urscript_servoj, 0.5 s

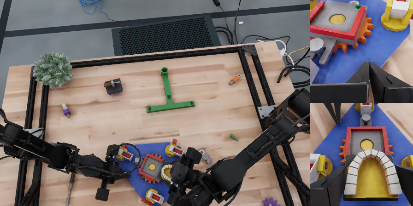R joints 34 112 73 -27 39 54, -141 -39 80, 36 60 -71, 87 -50 1, 56. L joints -22 96 23 38 -7 -4, -130 110 31, -21 -78 -59, -96 26 0, 0. Camera -247 8 884, 41 -3 -91, -10 -99 -2
servoj([0.5957, 1.9550, 1.2665, -0.4647, 0.6805, 0.9501]) # right
rq_move(77) # right
servoj([-0.3906, 1.6715, 0.4078, 0.6548, -0.1185, -0.0743]) # left
rq_move(255) # left

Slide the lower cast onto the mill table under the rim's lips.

servoj([0.5957, 1.9634, 1.2392, -0.4271, 0.6795, 0.9477]) # right
rq_move(112) # right
servoj([-0.3801, 1.6992, 0.4012, 0.6899, -0.1029, -0.0639]) # left
